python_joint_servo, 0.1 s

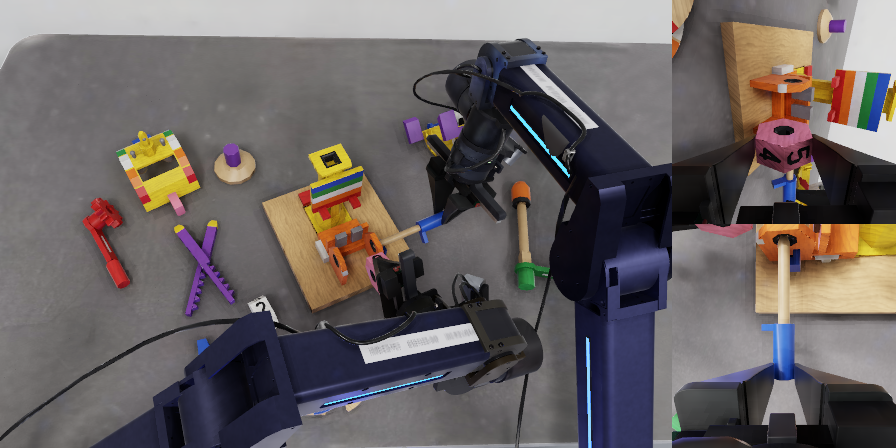R joints 12 135 122 -86 -13 76, 403 -173 65, -23 18 -96, 89 43 -13, 18. L joints -71 144 122 -79 -62 -14, 290 -77 81, 79 37 -50, 45 21 87, 46. Camera 8 -2 700, 51 -2 -86, 0 -100 2
right.servo_j([0.210, 2.362, 2.131, -1.502, -0.222, 1.325])
right.gripper.move(0.018)
left.servo_j([-1.238, 2.509, 2.127, -1.382, -1.083, -0.241])
left.gripper.move(0.046)

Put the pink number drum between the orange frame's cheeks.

right.gripper.move(0.000)
left.servo_j([-1.223, 2.544, 2.173, -1.431, -1.086, -0.263])
left.gripper.move(0.000)
